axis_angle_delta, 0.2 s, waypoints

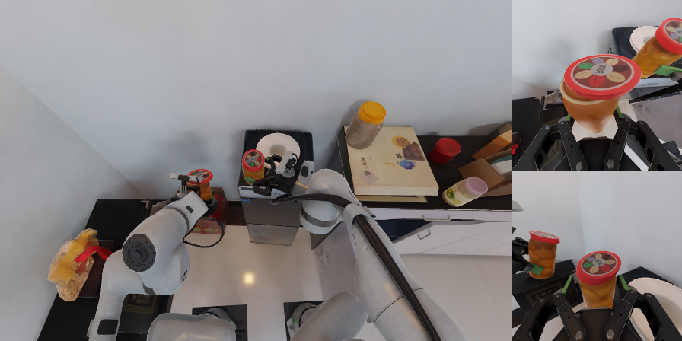R 486 -2 633, 53 84 -13, 85 -53 0, 86. L 390 176 612, 66 -10 -75, -16 -99 0, 75. Camera 75 -20 1305, 51 1 -86, -4 -100 -4

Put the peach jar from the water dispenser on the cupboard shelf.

right position: 0.4 0.2 -0.2; rotation: -0.98 0.20 -0.08 0.5
left position: 0.0 0.0 0.0; gripper: 3.4
